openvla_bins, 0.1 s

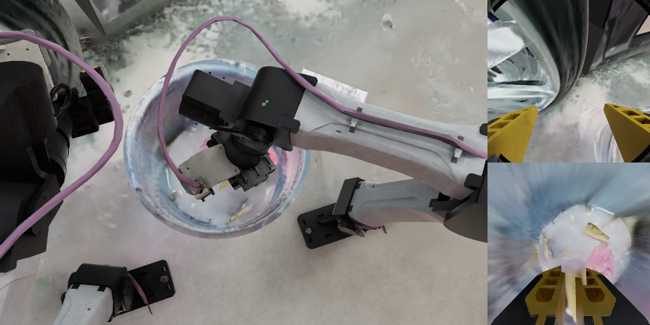R -21 19 670, -24 40 88, -56 -80 22, 7. L -253 -101 544, -24 -61 75, 95 -29 8, 94. Camera 796, 1 -26 -96

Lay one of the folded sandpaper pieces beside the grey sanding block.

128 127 126 129 128 129 0 128 128 128 128 128 128 255
